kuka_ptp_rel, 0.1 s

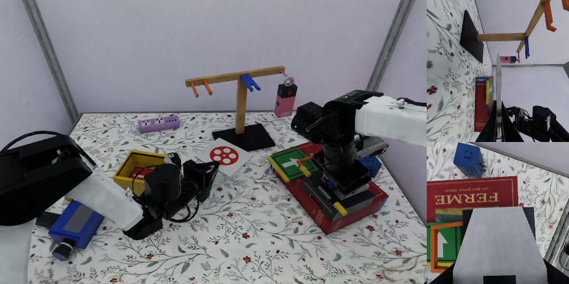R joints 34 96 78 -75 23 101, 276 -296 139, 19 -36 -91, -91 -40 -3, 70. L joints -54 116 47 65 -16 -91, 340 8 130, 78 -62 -7, 5 -5 100, 5. Camera -166 0 647, 76 2 -65, 1 -100 -1

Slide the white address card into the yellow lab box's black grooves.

R: PTP_REL {A1 0.02, A2 -0.12, A3 -0.15, A4 0.13, A5 0.05, A6 -0.03}
R: GRIP(56.1)
L: PTP_REL {A1 0.60, A2 -1.01, A3 -2.04, A4 1.14, A5 -0.92, A6 0.07}
L: GRIP(0.0)
